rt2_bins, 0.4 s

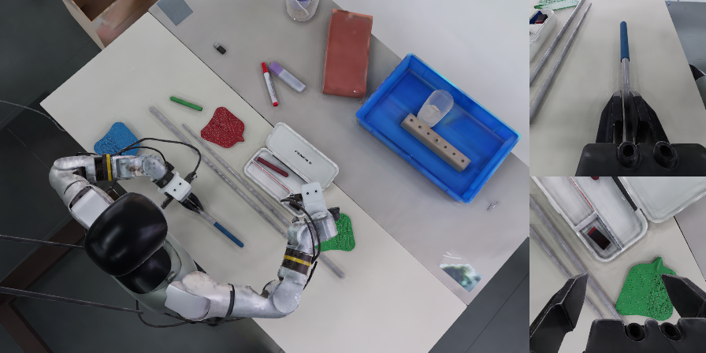R 332 -209 61, 21 20 -96, 81 -59 5, 81. L 161 29 26, 2 -87 -50, -100 -3 1, 7. Camera 65 -269 1431, 19 16 -97, 65 -76 1

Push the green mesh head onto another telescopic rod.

0 145 122 127 126 127 109 1 128 129 124 126 128 128 255
